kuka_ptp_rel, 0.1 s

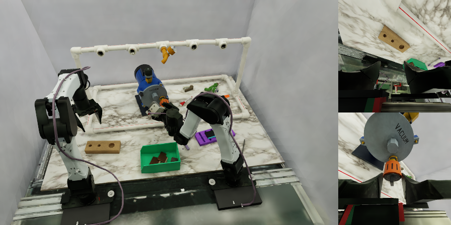R joints 45 116 39 77 33 -48, 395 -67 123, 98 21 -1, 14 -65 75, 52. L joints 0 98 89 -81 0 -31, 277 291 170, 0 1 -100, 52 -85 0, 72. Camera -425 22 886, 71 -9 -70, -12 -99 0

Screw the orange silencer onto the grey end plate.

R: PTP_REL {A1 -0.21, A2 0.11, A3 0.22, A4 -0.14, A5 -0.18, A6 0.00}
R: GRIP(10.8)
L: GRIP(73.0)
